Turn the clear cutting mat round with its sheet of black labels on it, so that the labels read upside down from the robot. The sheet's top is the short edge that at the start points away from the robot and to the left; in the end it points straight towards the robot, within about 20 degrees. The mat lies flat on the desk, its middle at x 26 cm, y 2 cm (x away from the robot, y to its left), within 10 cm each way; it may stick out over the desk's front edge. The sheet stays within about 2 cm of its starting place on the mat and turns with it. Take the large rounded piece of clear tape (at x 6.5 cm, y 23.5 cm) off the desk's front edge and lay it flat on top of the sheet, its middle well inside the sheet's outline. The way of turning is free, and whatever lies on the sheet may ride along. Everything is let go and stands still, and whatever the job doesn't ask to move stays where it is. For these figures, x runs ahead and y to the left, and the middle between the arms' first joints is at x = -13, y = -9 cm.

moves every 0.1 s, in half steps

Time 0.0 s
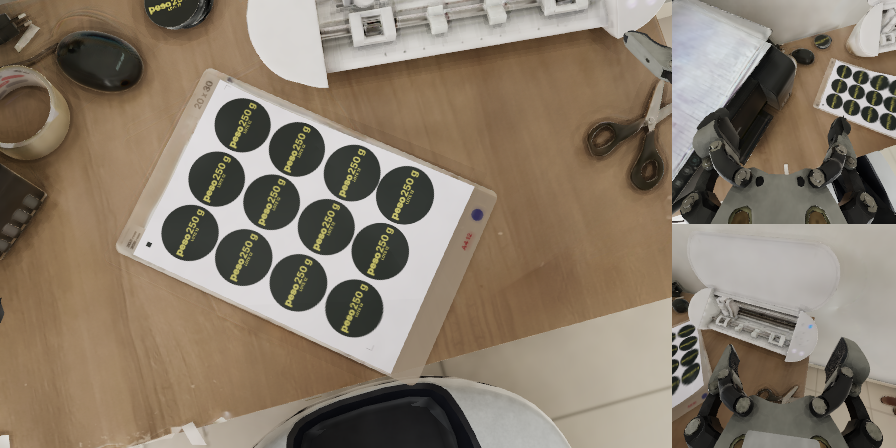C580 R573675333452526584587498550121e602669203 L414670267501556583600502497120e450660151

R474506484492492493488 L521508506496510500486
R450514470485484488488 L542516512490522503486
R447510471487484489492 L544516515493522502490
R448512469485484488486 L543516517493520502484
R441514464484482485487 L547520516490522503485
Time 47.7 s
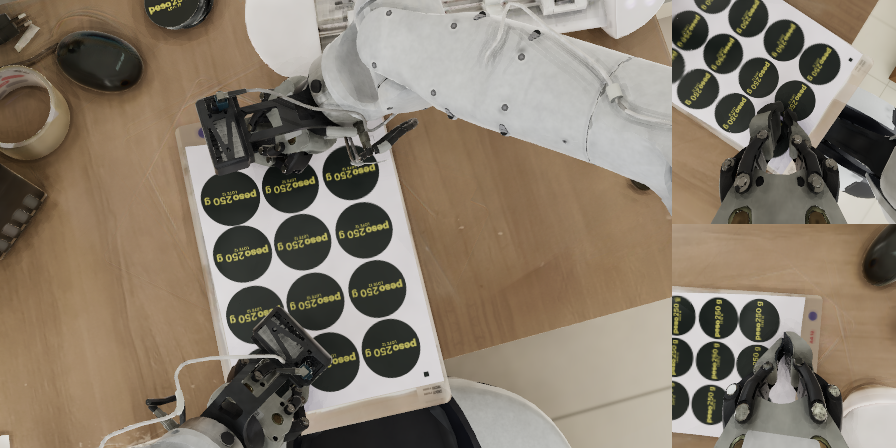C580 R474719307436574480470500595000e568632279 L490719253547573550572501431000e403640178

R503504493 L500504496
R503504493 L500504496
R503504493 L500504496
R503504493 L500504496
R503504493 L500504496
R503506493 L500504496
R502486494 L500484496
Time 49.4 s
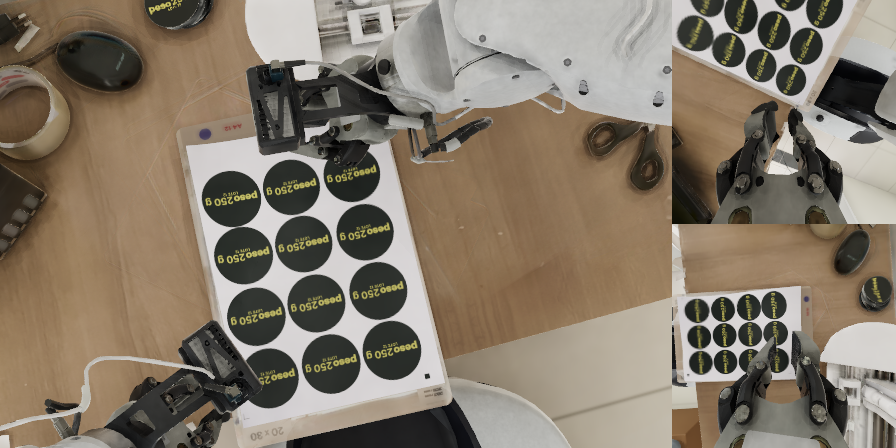C580 R488696305434574489484500599023e595619282 L468703243536588531560504420013e392616175

R554474500500522504517e579504475 L444498478488516521500
R547484501499518504511 L454496486492512516500
R545482496499516504519 L456494487492512514508
R556478500499522504518 L446496479488518519508
R549482502499516502512 L454496486493512517505
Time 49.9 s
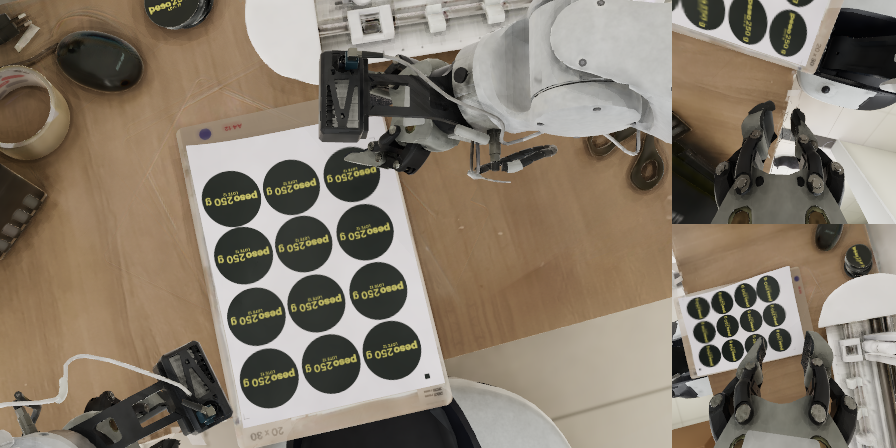C580 R501693306432574500500500600051e610618277 L457703238526595518548503412020e391611174

R547482501500516504519 L454496486493512517505
R555476502500522504517 L444498478488516521500e500492494
R546482503501518503511 L456498487492512516500e500498494
R543482500501516503519e546502464 L455502484492512514505
R552480503500520504517e552500456 L439506474488516519505
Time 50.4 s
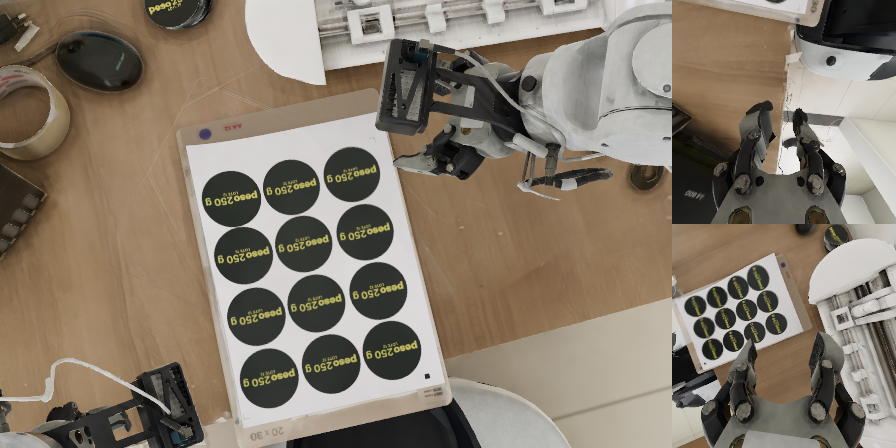C580 R515689307432573513518499598080e624616268 L443704232512599506535502406026e391609173

R549484502499518504512 L443506480491512518500
R542484502499516504519 L448514484495510513500
R544482502500518504517 L443524480496510511500
R548482504501518503511 L439528476496508511500
R529488498499510502500 L462518483495506507500
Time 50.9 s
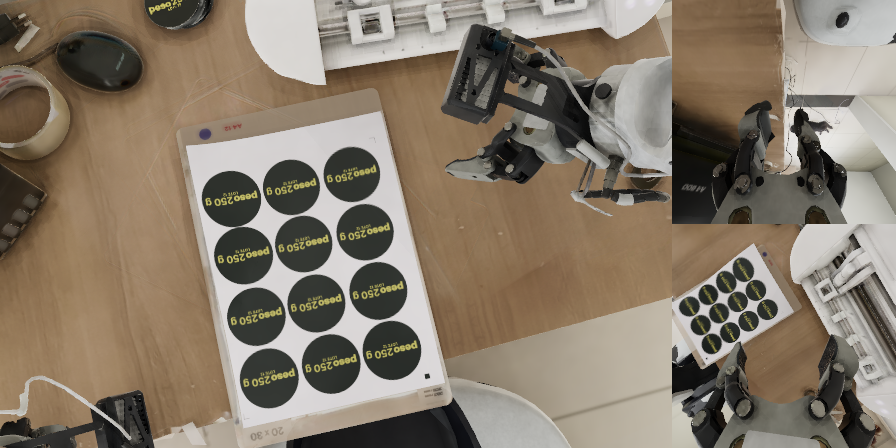C580 R527686308434572523533500594103e633614259 L430708228501600501526501403028e390606172

R525486501499510502518 L486520492
R531486503501512503517 L498526499
R533486502501512503512 L503530499
R525488501501510503500 L503524499
R517490500501508503500 L503518499
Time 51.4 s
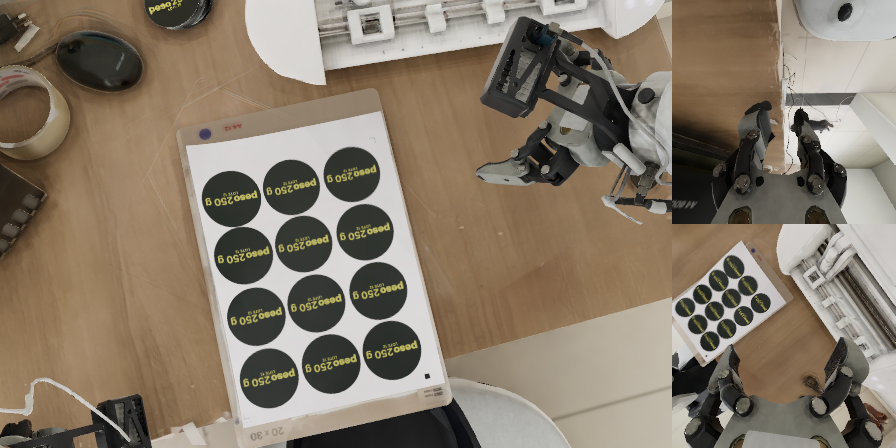C580 R535685308436571529542500591120e638612253 L428714227500600500525500403028e391609172

R511490500 L503512499
R503492499 L503512499
R497494501 L502514501
R496494500 L502514501
R496494500 L503512499
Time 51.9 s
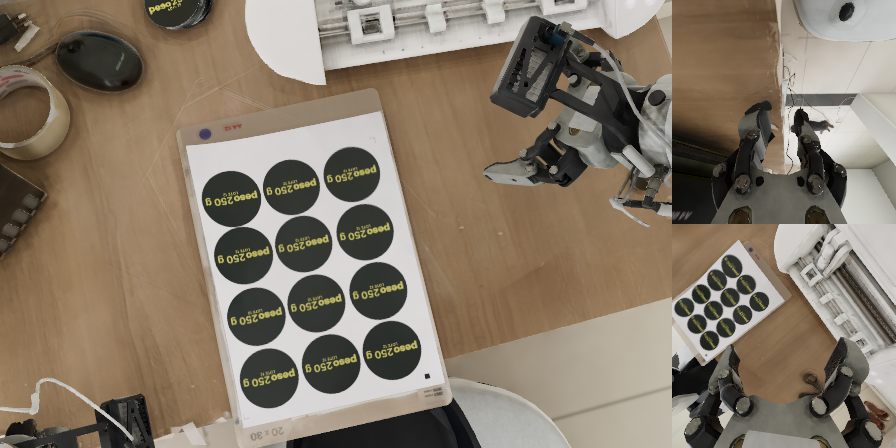C580 R536684308437571530543500590120e639612252 L428717227500600500525500403028e391611173

R496494500 L503512499
R496494500 L503510499
R496496500 L502506501
hold
hold
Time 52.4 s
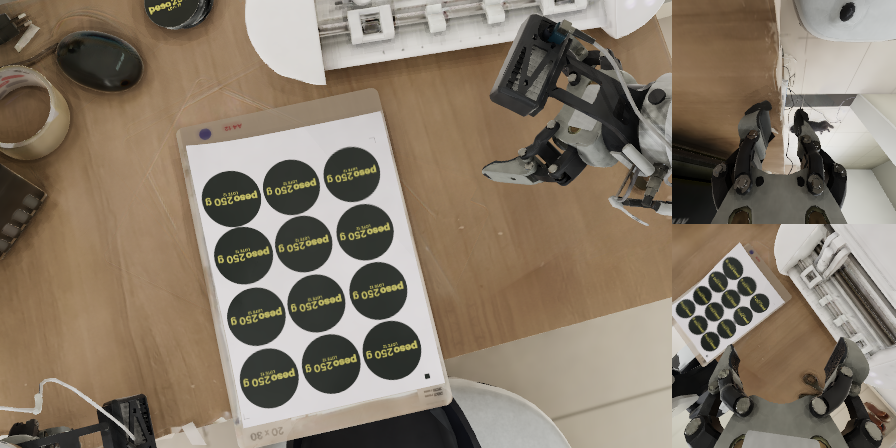C580 R536684308436571530543500590120e639612252 L428718227500600500525500403028e391612173

hold
L503498499501500498486
L503498499500500500486
L499498497502500501476
L503498499500500500484
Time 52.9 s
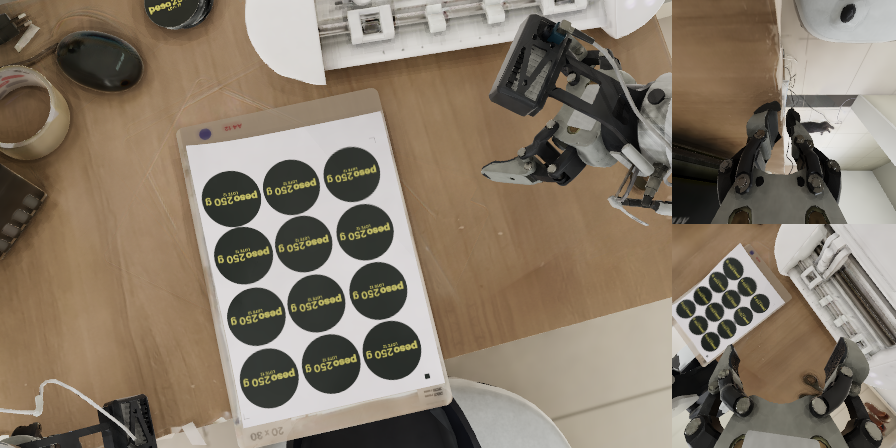C580 R535684308436571530543500590120e639612252 L429718227500600501525501403004e391612173

L501500498500500500494
hold
hold
hold
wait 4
L501486498
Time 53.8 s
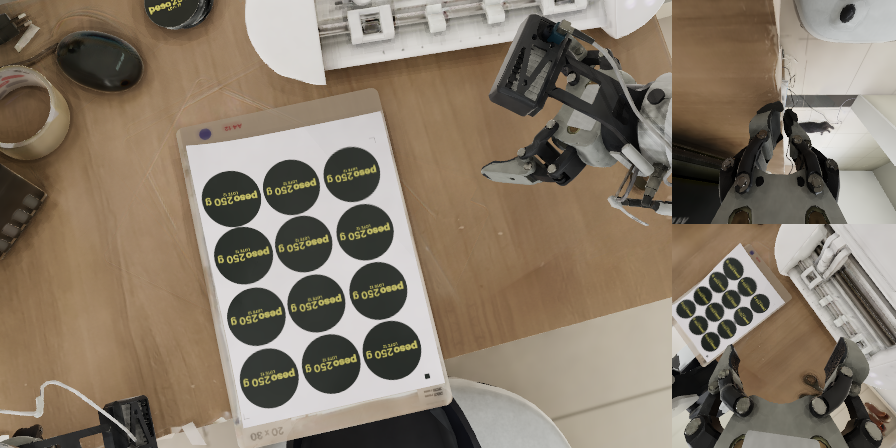C580 R535684308436571530543500590120e639612252 L429718227501600501526500403001e391611173

L501472498
L498444506
L497430507
L520432531516508504500
L542442557529518507500
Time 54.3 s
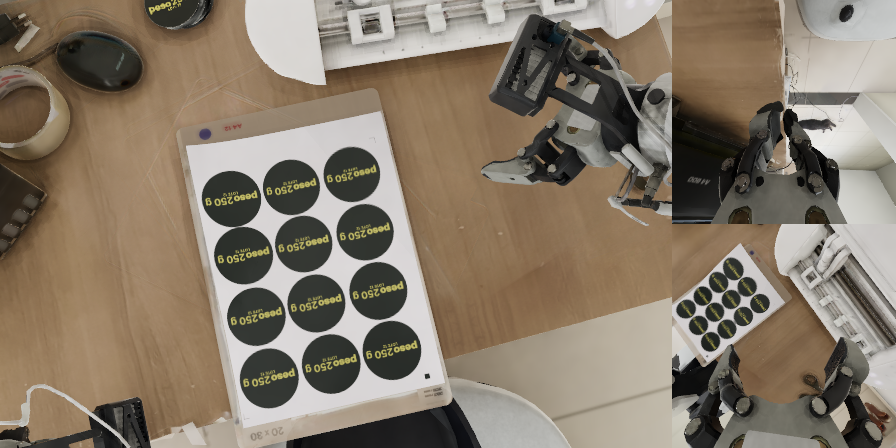C580 R535684308436571530543500590120e639612252 L431705230498600507522507403001e390604171

L560464560532520502500
L563484553529518498500
L552494537520512499500
L556502533519512497500
L559506540524514499500
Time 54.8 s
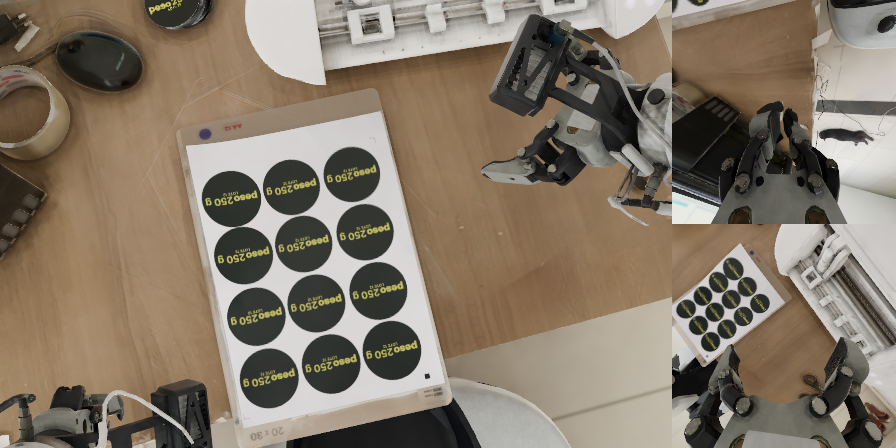C580 R535684308436571530543500590120e639612252 L443702242499595530509530405001e391612173

L558508533520514497500
L560508532519514497500
L559508540523514496500
L557508535521512495500e521556502
L556508533520512497500e523558501
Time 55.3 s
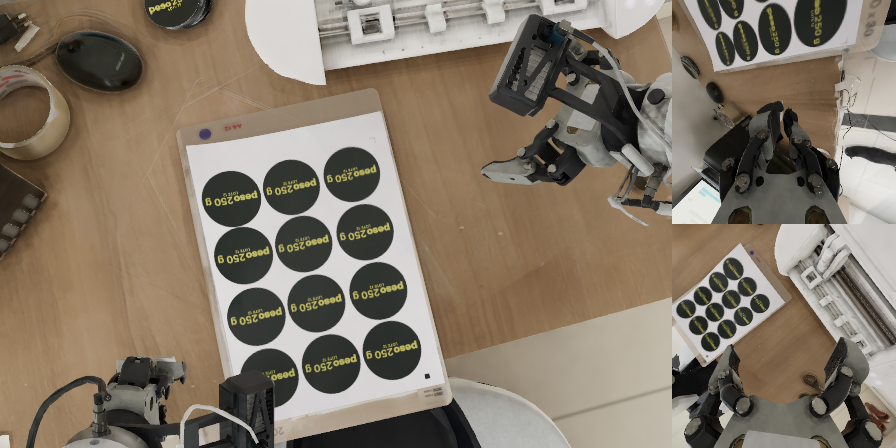C580 R535684308436571530543500590120e639612252 L457703252505587549498549413001e395624176

L560508538522512498500
L557508535519512497500
L557510535519512497500
L559508540522514498500
L555508536520512497500
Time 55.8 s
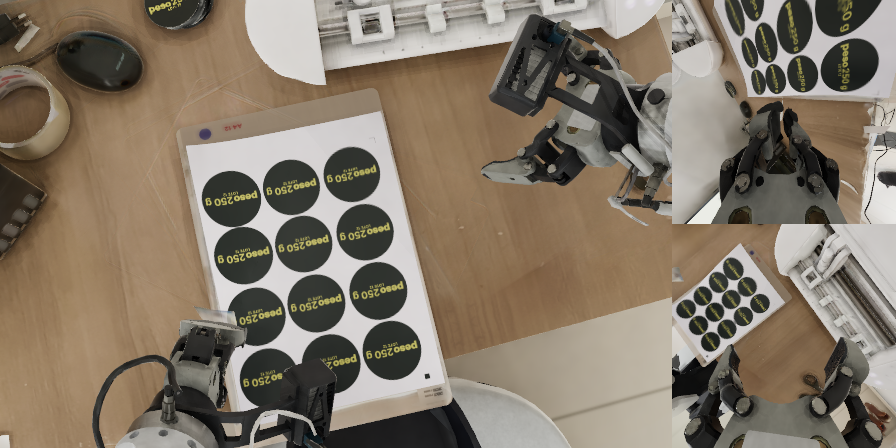C580 R535684308436571530543500590120e639612252 L471704262513576564489565425001e401636178

L553510536520512497500
L557514541522512498500
L558514540520512499500
L545524533511508500500
L533530526504504500500
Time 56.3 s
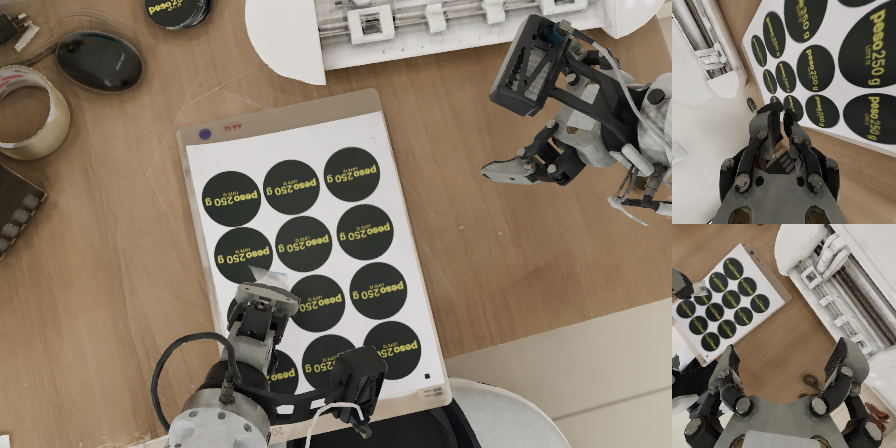C580 R535684308436571530543500590120e639612252 L483709271520566573484575436001e407645183

L524530522504502500500
L521524519
L516520513
L515512512
L513510511
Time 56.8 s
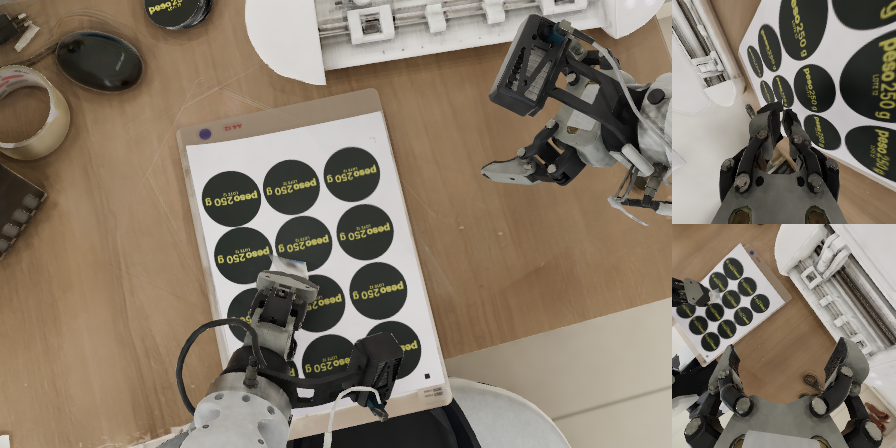C580 R535684308436571530543500590120e639612252 L487714274520565573484576437001e412649186

L511508511503502499500e513512499
L506504507e508508495
L502508501
L502510501
L502512501
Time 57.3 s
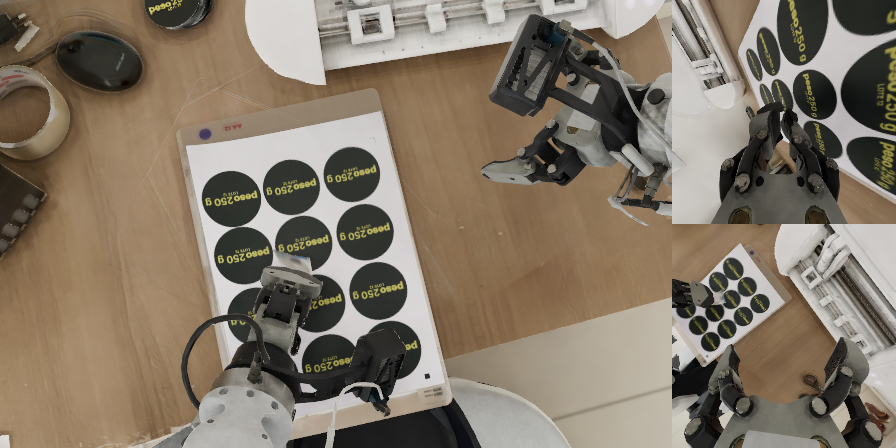C580 R535684308436571530543500590120e639612252 L487716276521564574483577438001e413651186

L502510501
L504504500
L504500500
hold
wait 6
L500500500500500500514
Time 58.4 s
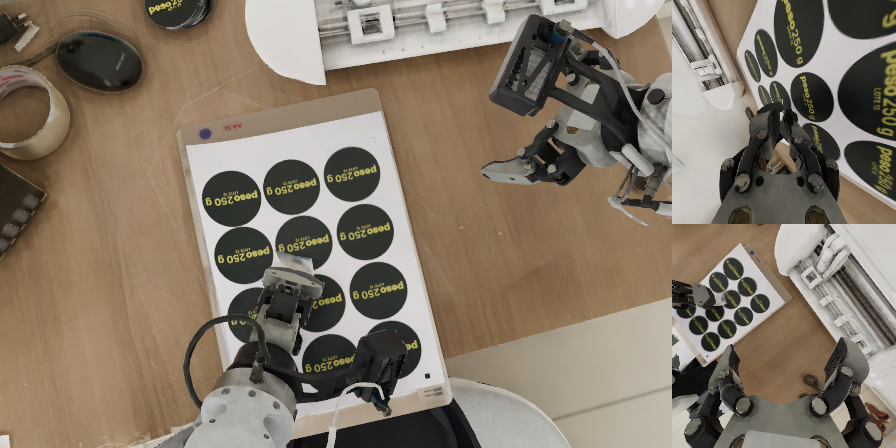C580 R535684308436571530543500590120e639612252 L488717276521564574483577438001e414651186

L500500500500500500514
L500500500500500500512
hold
hold
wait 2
L498500489
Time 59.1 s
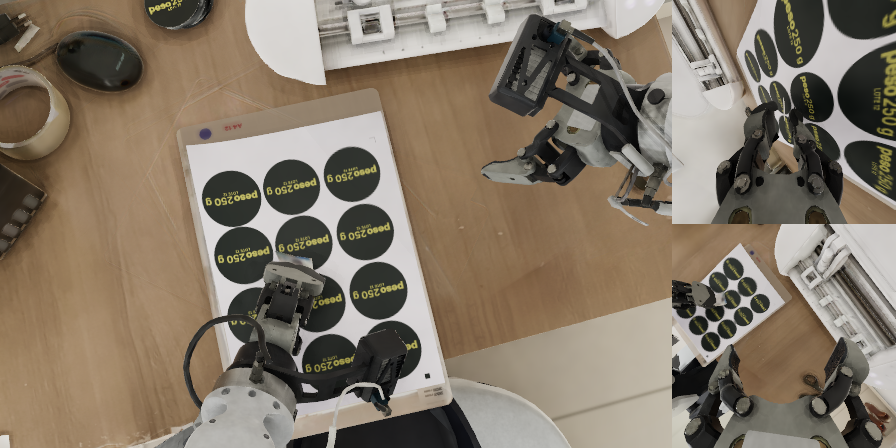C580 R535684308436571530543500590120e639612252 L488717275521564574483577438014e413651185

L494500478
L489494463
L486486454
L484456447500500500510
L486432443500500500510
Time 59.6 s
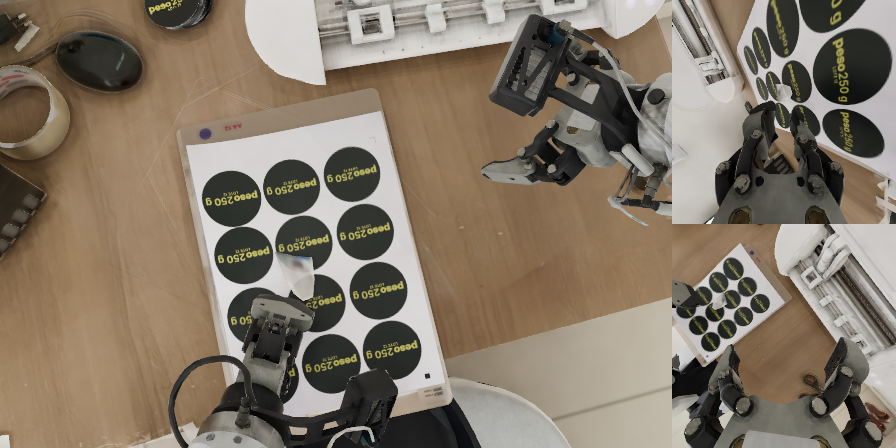C580 R535684308436571530543500590120e639612252 L485713267521564574483577438017e409647180

L470416473500510500540
L452414503500520500540
L433406528504522501540
L435404528504524501540
L458440520503514503540
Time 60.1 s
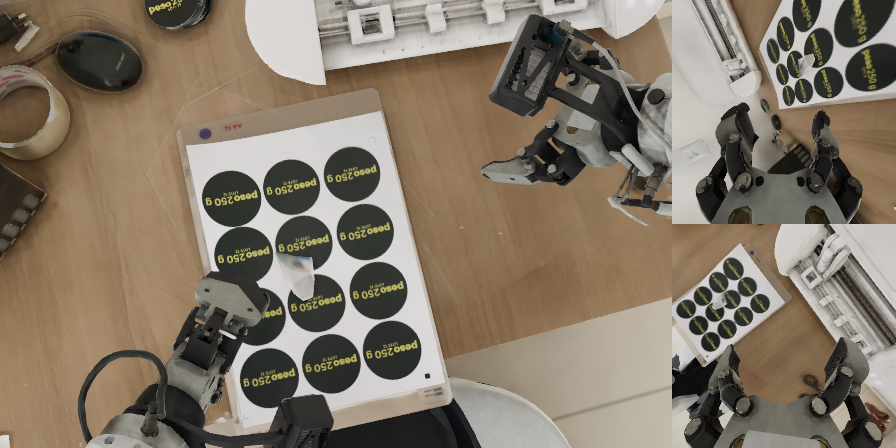C580 R535684308436571530543500590120e639612252 L474691265533564569473577442087e395624176

L480476514503502503540
L499496502500500500525
L499496502500500500512
L499496502
L499496502
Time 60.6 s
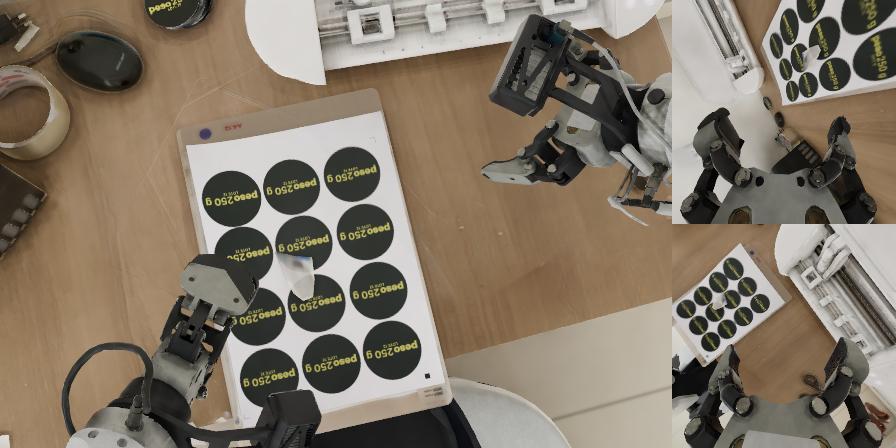C580 R535684308436571530543500590120e639612252 L473690266533564569473577442119e394622176

hold
hold
hold
hold
hold
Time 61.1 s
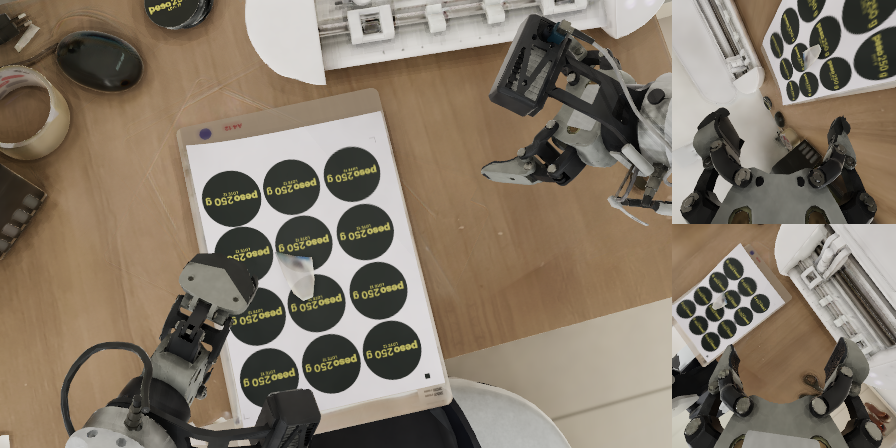C580 R535684308436571530543500590120e639612252 L472689266533564569473577442119e394622176

hold
hold
hold
hold
hold
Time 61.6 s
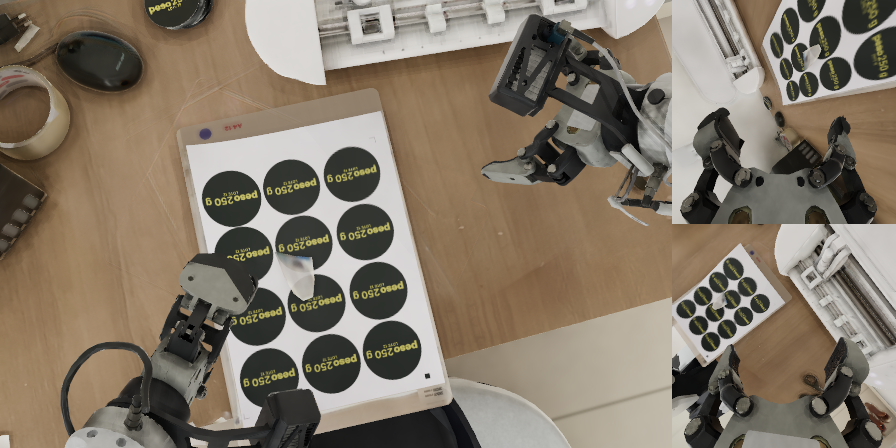C580 R535684308436571530543500590120e639612252 L472689266533564569473577442119e394622176

hold
hold
hold
hold
hold
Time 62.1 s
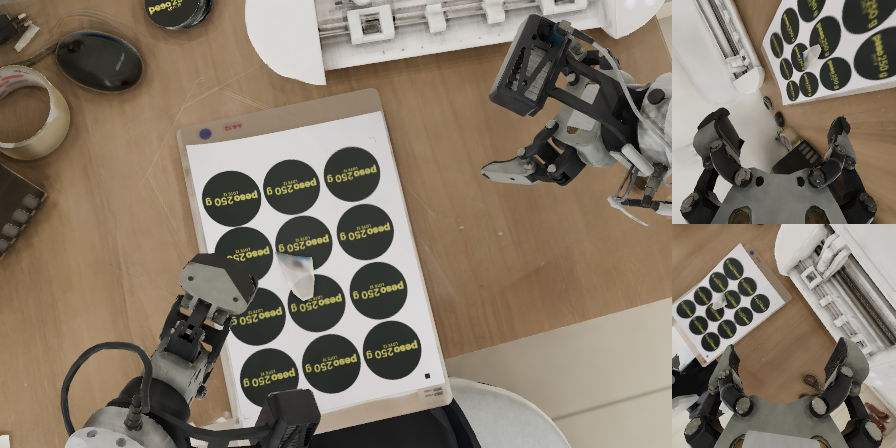C580 R535684308436571530543500590120e639612252 L472689266533564569473577442119e394622176

done
